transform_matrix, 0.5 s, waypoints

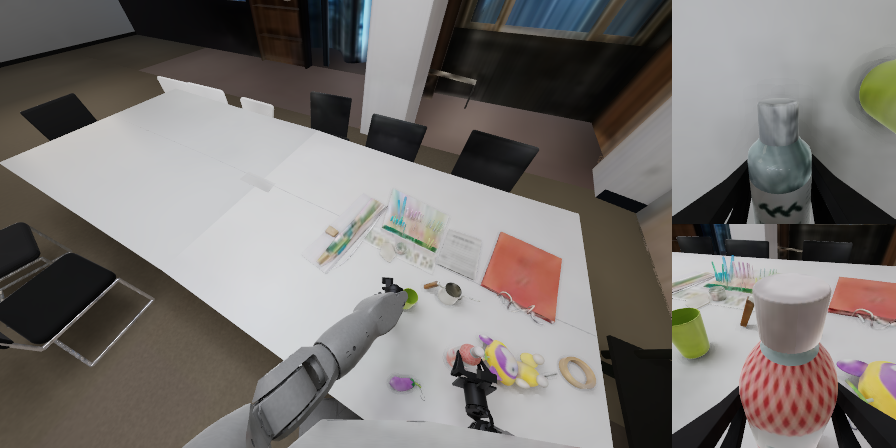R 289 -380 130, 95 -25 -21, -25 -97 1, 60. L 472 -130 61, 16 -2 -99, -8 -100 1, 40. Base. Camera 156 59 1007, 63 1 -78, 1 -100 -1
right matrix: 0.205 -0.254 0.945 0.289 -0.042 -0.967 -0.251 -0.380 0.978 0.012 -0.209 0.130; gripper: 0.060
left matrix: 0.983 -0.085 0.160 0.472 -0.082 -0.996 -0.021 -0.130 0.162 0.008 -0.987 0.061; gripper: 0.040
base: 0.000 0.000 0.000

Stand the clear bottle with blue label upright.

right matrix: 0.176 -0.257 0.950 0.291 -0.041 -0.966 -0.254 -0.383 0.984 0.006 -0.181 0.125; gripper: 0.019
left matrix: 0.983 -0.077 0.169 0.478 -0.075 -0.997 -0.019 -0.127 0.170 0.006 -0.985 0.062; gripper: 0.000
